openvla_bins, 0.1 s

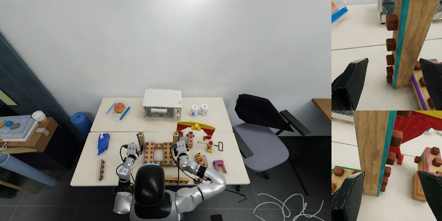R 90 220 990, -10 -46 88, 98 -19 1, 59. L -183 223 995, 17 -53 83, 98 13 -11, 59. Camera 1030, 1 -63 -78

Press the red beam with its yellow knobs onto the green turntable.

145 130 123 118 137 109 150 111 127 123 126 125 132 113
